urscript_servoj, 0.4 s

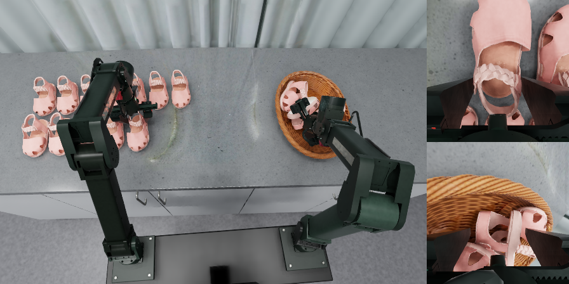R joints -15 92 49 -10 -11 50, 386 -314 64, 60 3 -80, 69 48 54, 83. L joints 0 130 108 -71 -1 -3, 428 256 45, -3 0 -100, -6 100 0, 59. Camera -23 17 823, 41 -3 -91, -7 -100 0
servoj([-0.2659, 1.6089, 0.8465, -0.1719, -0.1904, 0.8789]) # right
rq_move(3) # right
servoj([0.0067, 2.2610, 1.8871, -1.2335, -0.0160, -0.0499]) # left
rq_move(77) # left

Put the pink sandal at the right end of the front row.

servoj([-0.2575, 1.6513, 0.8425, -0.1240, -0.1834, 0.8959]) # right
rq_move(26) # right
servoj([0.0089, 2.2633, 1.8736, -1.2116, -0.0125, -0.0578]) # left
rq_move(90) # left
